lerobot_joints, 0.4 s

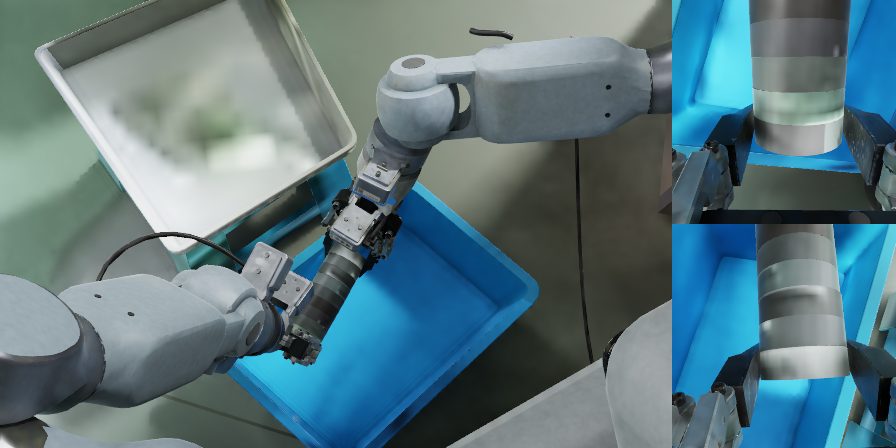R joints 0 60 -57 91 12 -18 -63, 360 54 256, -23 44 -87, 85 53 4, 52. L joints 125 59 -43 -118 -104 16 5, 291 163 253, -8 -24 -97, -82 -53 20, 52. Camera 113 201 1380, 26 -14 -96, -47 -88 0
{"right_j1.pos": 0.4, "right_j2.pos": 59.7, "right_j3.pos": -57.4, "right_j4.pos": 90.7, "right_j5.pos": 11.8, "right_j6.pos": -17.9, "right_j7.pos": -62.7, "right_grip.pos": 52, "left_j1.pos": 124.5, "left_j2.pos": 59.5, "left_j3.pos": -43.1, "left_j4.pos": -117.6, "left_j5.pos": -104.0, "left_j6.pos": 15.5, "left_j7.pos": 4.5, "left_grip.pos": 52}

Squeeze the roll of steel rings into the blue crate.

{"right_j1.pos": -3.4, "right_j2.pos": 60.1, "right_j3.pos": -59.7, "right_j4.pos": 89.1, "right_j5.pos": 11.0, "right_j6.pos": -14.8, "right_j7.pos": -61.4, "right_grip.pos": 12, "left_j1.pos": 133.9, "left_j2.pos": 60.9, "left_j3.pos": -46.2, "left_j4.pos": -114.9, "left_j5.pos": -104.6, "left_j6.pos": 11.1, "left_j7.pos": 1.3, "left_grip.pos": 11}
